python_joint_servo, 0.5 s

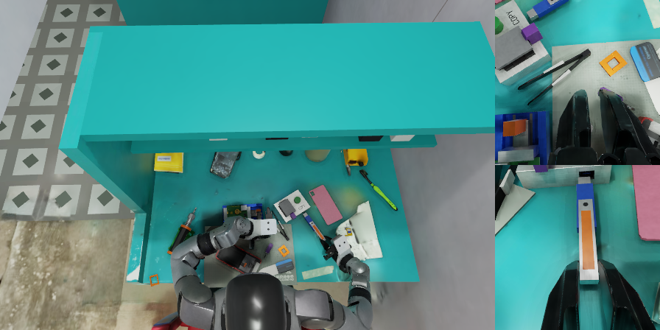R joints 7 -44 6 32 32 -16 44, 213 -266 19, 70 46 -55, 52 -85 -5, 13. L joints -51 26 -50 -18 -14 62 -45, 222 -62 108, -1 -63 -78, -100 6 -3, 10. Camera 9 27 1188, 39 -2 -92, -3 -100 1
right.servo_j([0.123, -0.763, 0.111, 0.556, 0.567, -0.284, 0.770])
right.gripper.move(0.013)
left.servo_j([-0.890, 0.453, -0.878, -0.310, -0.243, 1.081, -0.792])
left.gripper.move(0.010)

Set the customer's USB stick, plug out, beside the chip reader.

right.servo_j([0.104, -0.762, 0.109, 0.572, 0.570, -0.275, 0.773])
right.gripper.move(0.000)
